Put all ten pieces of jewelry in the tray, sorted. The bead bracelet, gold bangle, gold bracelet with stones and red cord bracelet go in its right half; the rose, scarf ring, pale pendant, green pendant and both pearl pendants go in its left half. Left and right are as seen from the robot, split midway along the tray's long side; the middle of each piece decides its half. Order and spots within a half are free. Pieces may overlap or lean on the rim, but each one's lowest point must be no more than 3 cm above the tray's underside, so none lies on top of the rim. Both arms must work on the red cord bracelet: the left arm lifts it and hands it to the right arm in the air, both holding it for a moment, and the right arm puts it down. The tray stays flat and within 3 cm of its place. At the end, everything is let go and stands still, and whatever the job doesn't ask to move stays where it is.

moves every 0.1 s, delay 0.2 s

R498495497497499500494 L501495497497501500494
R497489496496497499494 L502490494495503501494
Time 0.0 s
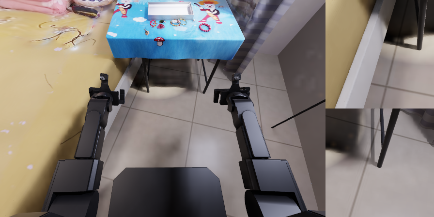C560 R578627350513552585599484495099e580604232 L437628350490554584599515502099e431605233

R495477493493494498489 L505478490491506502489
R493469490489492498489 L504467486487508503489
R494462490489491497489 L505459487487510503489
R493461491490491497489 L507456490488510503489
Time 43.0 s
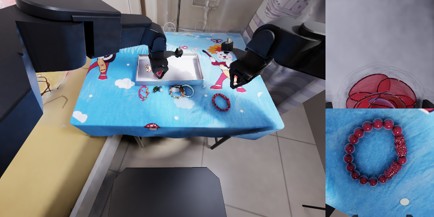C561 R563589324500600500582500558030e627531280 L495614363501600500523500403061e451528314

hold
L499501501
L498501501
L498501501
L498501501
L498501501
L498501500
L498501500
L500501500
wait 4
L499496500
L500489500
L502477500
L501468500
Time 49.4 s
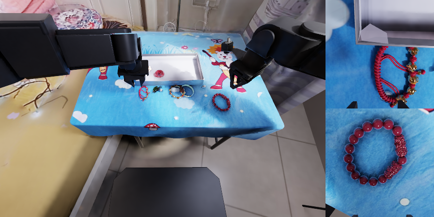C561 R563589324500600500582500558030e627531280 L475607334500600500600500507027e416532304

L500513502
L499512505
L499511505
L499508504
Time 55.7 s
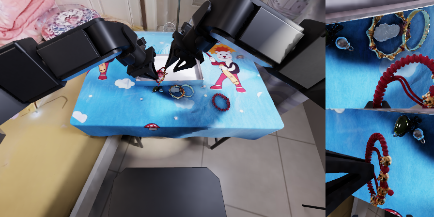C561 R506579334447585500585553501030e596545301 L495591335554584501584446501006e407547294

R499505499
R499505500
R499505499
R499505500
R499505499
R499505499
R499505499
R499505499
R499505500
R499503500
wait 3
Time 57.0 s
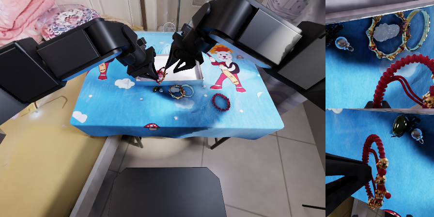C561 R506580334447585499585553500030e595546301 L495591335554584501584446501006e407547294

R496504499
R492507497
R490510495
R491510496
R494510498
R495509499
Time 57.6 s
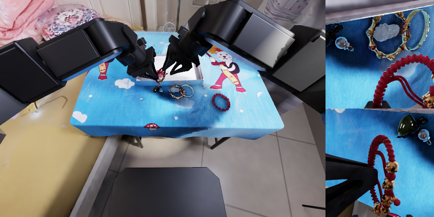C561 R502582333446584500584554501030e593548302 L495591335554584501584446501006e407547294

R495509498
R496507498
R497507498
R497508499
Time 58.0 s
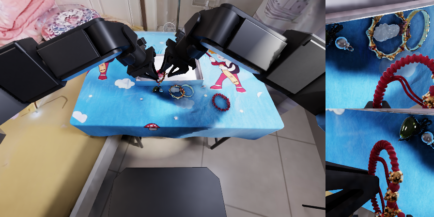C561 R501584333446584500584554500030e591549302 L495591335554584501584446501006e407547294

R497508499
R498506498499500499494
R499503498499500500494
R500502499500500500489
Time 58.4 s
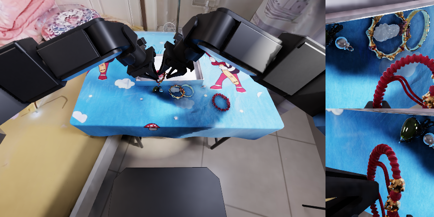C561 R500586333447585499585553500028e591550302 L495591335554584501584446501006e407547294

R500502499500500500489
R500501499499500500489
R500500499499500500492
R499499499500499500493
